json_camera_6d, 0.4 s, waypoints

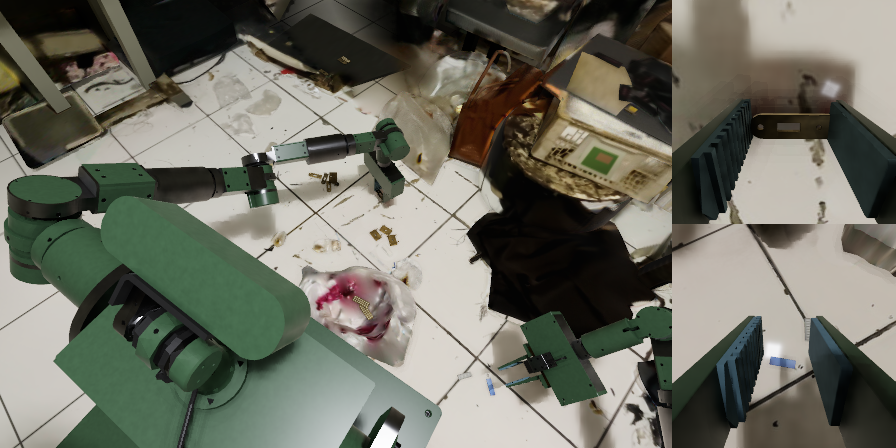R 365 317 787, -56 55 62, -25 -82 51, 28. L 144 -98 1175, 7 49 87, 46 76 -47, 45. Camera 974, 0 -53 -85
{"right": {"position": [0.365, 0.317, 0.787], "rotation": [-0.794, -0.131, -0.594, -0.248, -0.822, 0.513], "gripper": 0.028}, "left": {"position": [0.144, -0.098, 1.175], "rotation": [0.886, -0.431, 0.173, 0.459, 0.756, -0.467], "gripper": 0.045}}

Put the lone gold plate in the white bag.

{"right": {"position": [0.365, 0.317, 0.787], "rotation": [-0.794, -0.131, -0.594, -0.248, -0.822, 0.513], "gripper": 0.028}, "left": {"position": [0.139, -0.111, 1.109], "rotation": [0.921, -0.342, 0.184, 0.386, 0.748, -0.540], "gripper": 0.040}}
